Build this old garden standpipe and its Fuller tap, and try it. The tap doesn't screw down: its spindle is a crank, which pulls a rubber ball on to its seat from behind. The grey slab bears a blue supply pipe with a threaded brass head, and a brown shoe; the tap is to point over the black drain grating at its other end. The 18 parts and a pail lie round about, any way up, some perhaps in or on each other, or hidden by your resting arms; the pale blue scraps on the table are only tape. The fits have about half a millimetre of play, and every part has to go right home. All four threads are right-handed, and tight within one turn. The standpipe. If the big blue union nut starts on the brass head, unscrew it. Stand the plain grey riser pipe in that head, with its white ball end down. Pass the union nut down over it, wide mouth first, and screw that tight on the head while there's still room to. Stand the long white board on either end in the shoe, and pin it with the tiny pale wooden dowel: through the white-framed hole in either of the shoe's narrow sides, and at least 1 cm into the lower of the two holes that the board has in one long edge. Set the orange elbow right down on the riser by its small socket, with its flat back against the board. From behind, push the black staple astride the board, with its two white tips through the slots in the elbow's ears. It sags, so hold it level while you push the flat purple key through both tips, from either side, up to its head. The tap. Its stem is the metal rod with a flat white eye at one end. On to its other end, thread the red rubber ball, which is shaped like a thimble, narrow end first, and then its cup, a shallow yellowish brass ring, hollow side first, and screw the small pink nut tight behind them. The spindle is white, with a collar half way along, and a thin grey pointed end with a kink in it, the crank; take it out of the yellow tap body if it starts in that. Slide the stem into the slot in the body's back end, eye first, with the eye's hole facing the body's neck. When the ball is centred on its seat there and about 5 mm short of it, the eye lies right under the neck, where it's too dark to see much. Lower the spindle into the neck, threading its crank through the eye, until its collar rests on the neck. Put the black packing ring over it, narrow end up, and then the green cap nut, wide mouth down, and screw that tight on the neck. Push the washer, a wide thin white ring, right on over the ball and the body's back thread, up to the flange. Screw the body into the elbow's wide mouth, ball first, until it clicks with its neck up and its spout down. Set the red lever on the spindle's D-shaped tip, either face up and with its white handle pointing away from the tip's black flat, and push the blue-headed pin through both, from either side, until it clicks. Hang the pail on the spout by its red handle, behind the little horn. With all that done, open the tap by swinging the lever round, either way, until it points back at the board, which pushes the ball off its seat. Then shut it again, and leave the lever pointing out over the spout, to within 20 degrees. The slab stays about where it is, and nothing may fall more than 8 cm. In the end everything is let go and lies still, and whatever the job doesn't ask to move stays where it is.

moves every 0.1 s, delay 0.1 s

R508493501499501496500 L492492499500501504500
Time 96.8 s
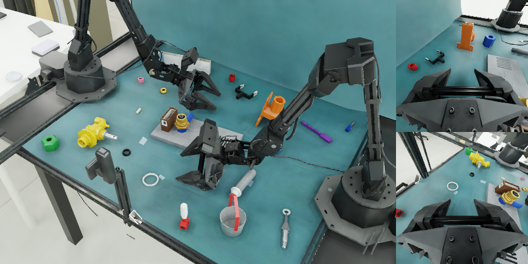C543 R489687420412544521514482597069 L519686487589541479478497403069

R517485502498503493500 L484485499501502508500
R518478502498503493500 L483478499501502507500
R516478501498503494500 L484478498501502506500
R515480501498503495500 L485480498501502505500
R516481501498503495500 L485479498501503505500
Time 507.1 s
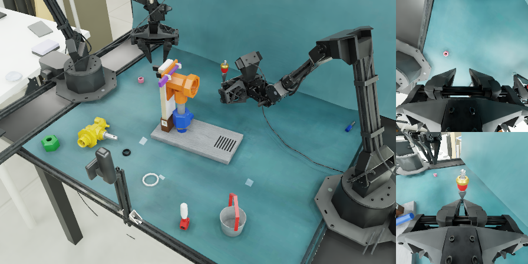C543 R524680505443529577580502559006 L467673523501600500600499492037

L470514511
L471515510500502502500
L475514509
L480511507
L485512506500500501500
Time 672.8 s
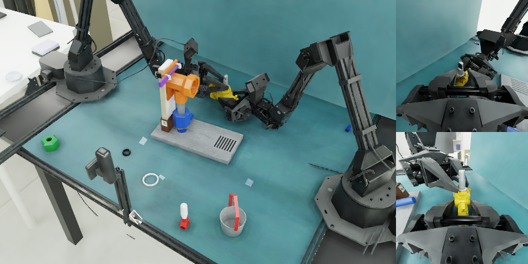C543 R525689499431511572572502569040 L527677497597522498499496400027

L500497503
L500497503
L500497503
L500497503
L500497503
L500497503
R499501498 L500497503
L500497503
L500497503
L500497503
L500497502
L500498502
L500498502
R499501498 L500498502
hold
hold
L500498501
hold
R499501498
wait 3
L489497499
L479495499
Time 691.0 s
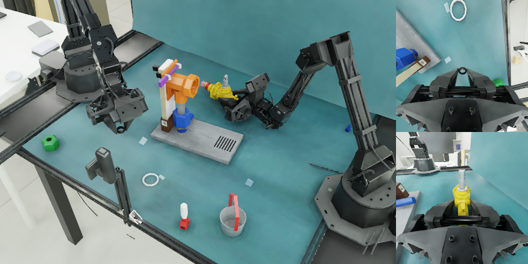C543 R525689499431511572572502569040 L449677444500600500415500448023

R499501498 L498473512499494500500
R499501498 L498474511500493500500
L498475510500494500500
L499476509499494499500
R499501498 L500476510499494499500
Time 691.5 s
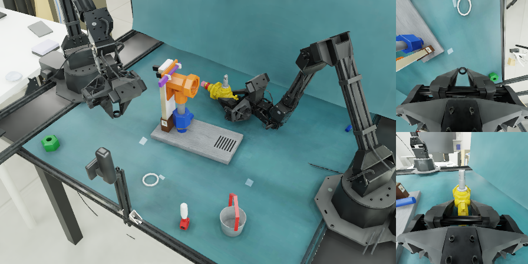C543 R525689499431511572572502569040 L447666449499600500420499441023

L500474510499494500500
R499501498 L499473511500494500500
L499472511500494500500
L499474510500494500500
L500476510499494499500
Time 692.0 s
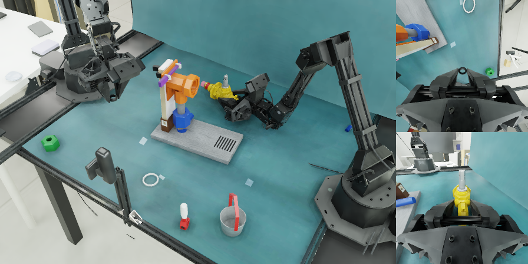C543 R525689499431511572572502569040 L446656453499600499424499435023

R499501498 L499477510499494499500
L499477510500494500500
L498471512500493500500
R499501498 L498466514500492500500
L498456519500490500500
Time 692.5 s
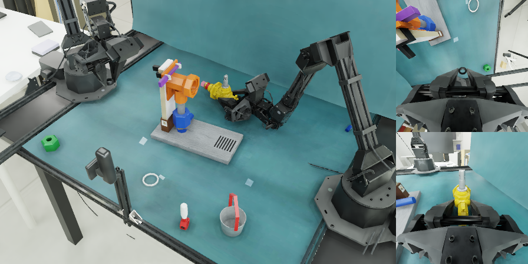C543 R525689499431511572572502569040 L444645457500600499430499429023

L498450523500488500500
R499501498 L502456523500489500500
L506466520500491500500
L512477518500493500500
L516482518500493500500
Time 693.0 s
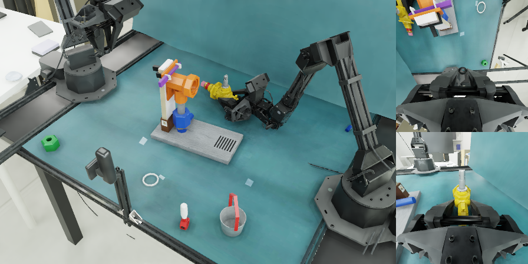C543 R525689499431511572572502569040 L445626467500600498441499419023

L526491519500492500500
L533499520500491501500
L535504519500491501500
L537511516501491501500
R499501498 L538516513501492501500
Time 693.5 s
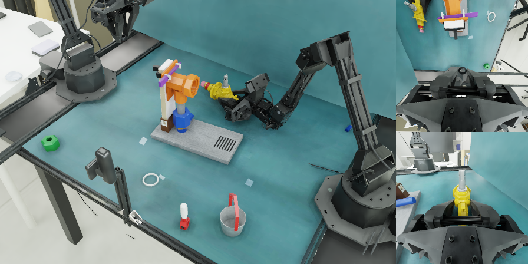C543 R525689499431511572572502569040 L456624475501600497450498413023

L536518511501492501500
L533517510501493501500
R499501498 L529516509501494501500
R499501498 L527515509500494501500
R499501498 L527515509500494501500
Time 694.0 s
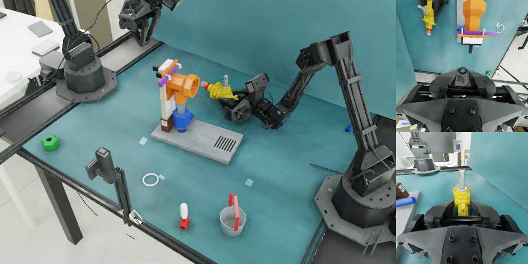C543 R525689499431511572572502569040 L469630479501600498459498409023

L526514508500495501500
L524513508501495500500
L524513507501495501500
L524512507500495501500
R499501498 L525513509500495501500
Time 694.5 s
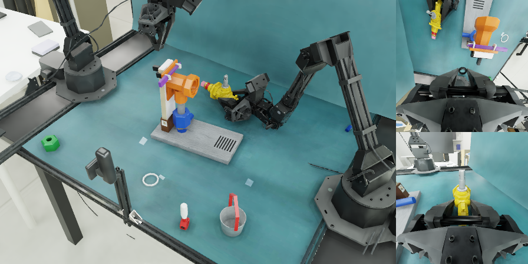C543 R525689499431511572572502569040 L478635482500600498466498406023

L526514510500494500500
R499501498 L526514510500494500500
L526513510500495500500
L524513509500495501500
L523512508500495501500
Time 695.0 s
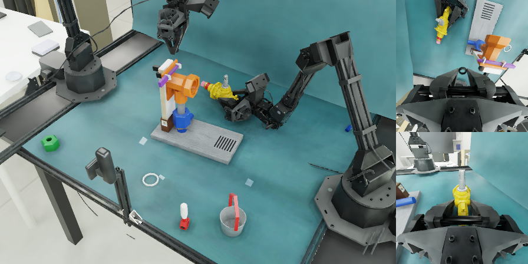C543 R525689499431511572572502569040 L489640486501600497474498404023

L523512509500495500500
L524512510500495500500
L525513511500494500500
R499501498 L526514511500494501500
L525513510500494501500
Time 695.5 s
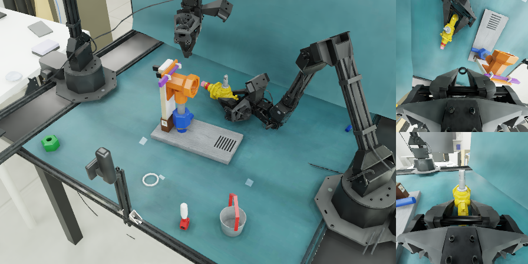C543 R525689499431511572572502569040 L498645489501600497480498402023

R499501498 L523512510501494500500
L522511509500494500500
L523511509500494500500
L524512510500494500500
L525513511500494500500
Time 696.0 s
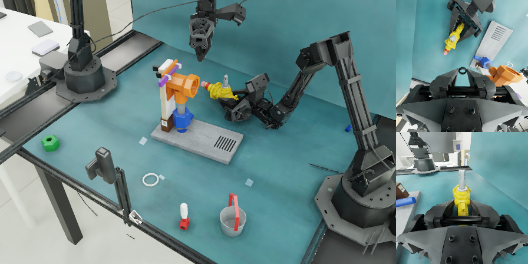C543 R525689499431511572572502569040 L508650492500600497488497401023

L526512511500494500500
L526512512500493500500
L527514512500492500500
R499501498 L527515512500493500500
L525514512500493500500
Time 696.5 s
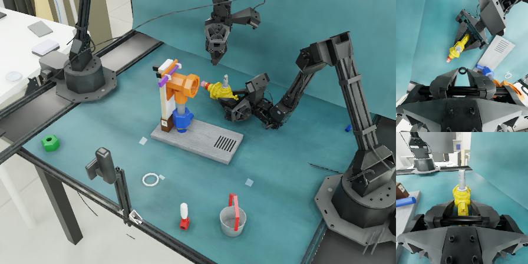C543 R525689499431511572572502569040 L519656495500600498497498400023

L518510510500495499500
L514509508500496499500
L511509506500497499500
R499501498 L509509506500497500500
L506506505
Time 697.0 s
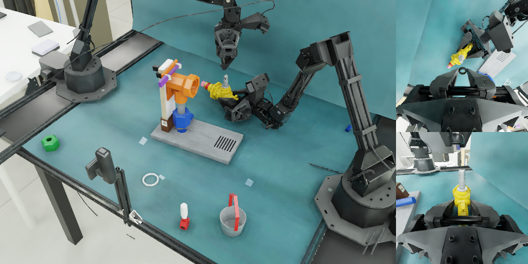C543 R525689499431511572572502569040 L525661497500600497501497400023

L504505504
R499501498 L503506504
L502507504
L501508504
R499501498 L500509504
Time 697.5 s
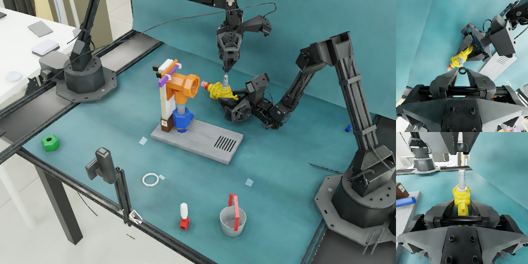C543 R525689499431511572572502569040 L526663497501600497502497400023

L499507504
L498505504
L498504504
L498503504
L498503504
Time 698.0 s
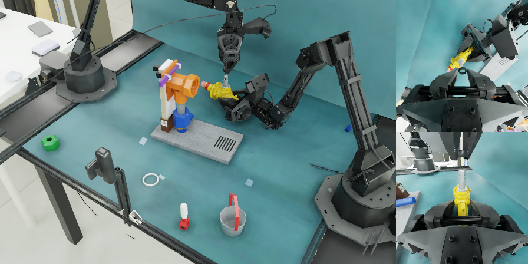C543 R525689499431511572572502569040 L527665497501600497502497400023

L499502504
L499502504
L498503504
R499501498 L498503504
L499502504
L498502504
L498503504
L499502504
L497505506
L497508507501499499500
L496509508
L497506508
L499501505
L501499502
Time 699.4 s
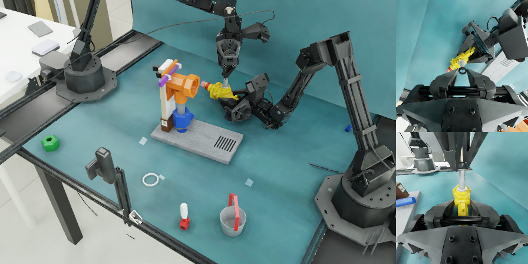C543 R525689499431511572572502569040 L526669498501600498502498400023

L501497501
L501497501
L501497501
L501497501
L500498502
L500498502
L501497501
L501497501
L500498501
L500498501
L501497501
L501497501
L500498501
L500498501
L501497501
L501496502501499498500
L501495503502499497500
L501496502501499497500
L499496502
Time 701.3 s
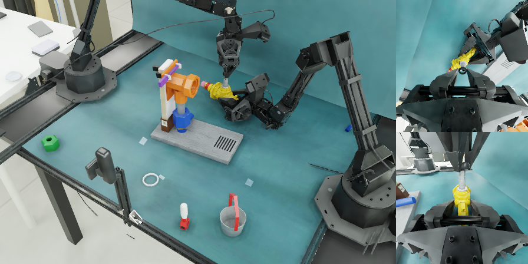C543 R525689499431511572572502569040 L527669499503600499503499400023

L498495501
L498494500
L498493501
L498493500
L498493500
L498493500
L498493501
L498495500
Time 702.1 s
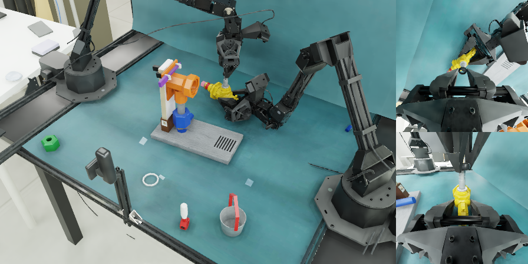C543 R525689499431511572572502569040 L527669499504600499504499400023

L499497500
hold
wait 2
L499502499
L499504499
L500505500
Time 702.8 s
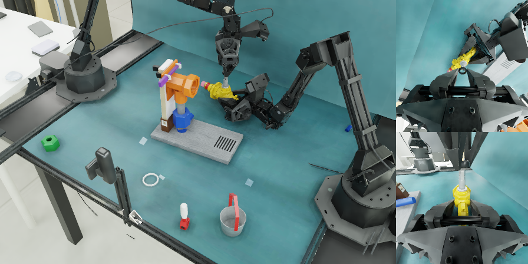C543 R525689499431511572572502569040 L526669499504600499504499400023

L500505499
L500507499
L500507499
L499505500
L499504500
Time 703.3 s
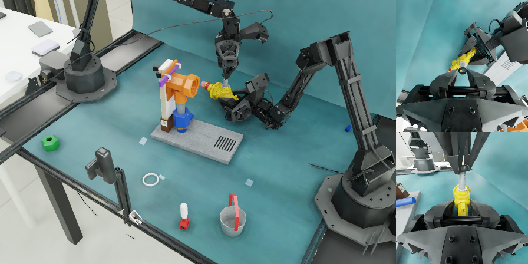C543 R525689499431511572572502569040 L526670499505600499504499400023

L499503500
L500503500
L500502500
L500502500
L500502500
L500502500
L500502500
L500502500
L500502500
L500502500
L500502501
L500502500
L500502499501501501500
L501502499501502502500
L500502499
L502503500
L502505500
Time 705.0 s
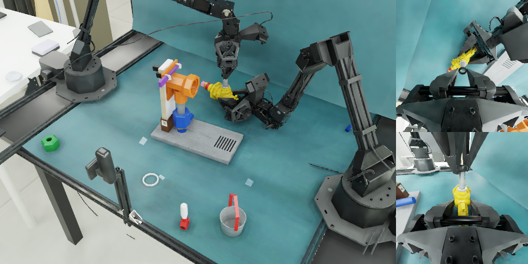C543 R525689499431511572572502569040 L526670498503600500503500400023

L502507500
L502508500
L502509500
L501509500
L500508500
L500508500
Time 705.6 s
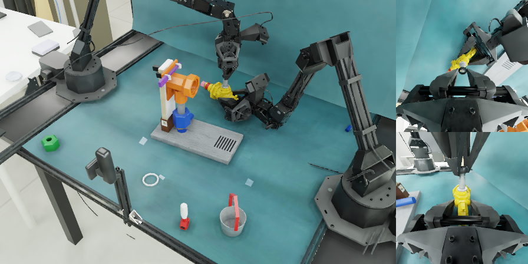C543 R525689499431511572572502569040 L526671498504600500503500400023

L499508500
L499507500
L499507500
L499507501
L499507500
L500506501
L500504500
hold
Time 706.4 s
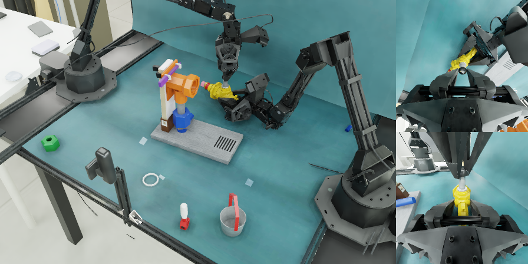C543 R525689499431511572572502569040 L526672498503600500502500400023

hold
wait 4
L499503500500499501500
L499506500500499502500
L500509500
L500509500
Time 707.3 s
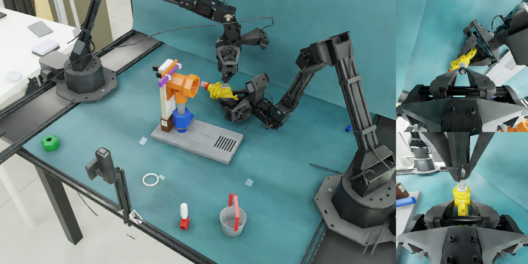C543 R525689499431511572572502569040 L526674498502600500502500400023

L501508500
L500509500
L499507500
L499507500
L500508500
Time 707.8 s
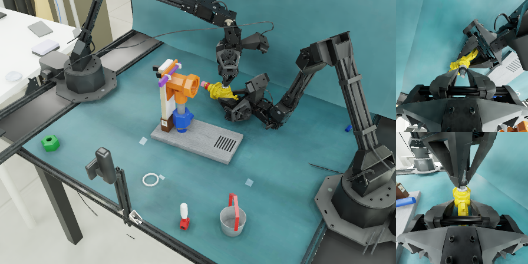C543 R525689499431511572572502569040 L526677498502600500502500400023

L499507500
L500504500
hold
hold
hold
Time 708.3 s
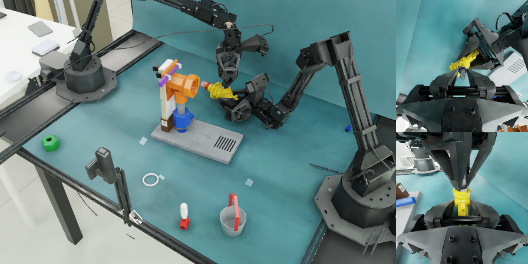C543 R525689499431511572572502569040 L526679498501600500503500400023

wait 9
L500500500500500500515
L500500500500500500515
L500500500500500500510
hold
hold
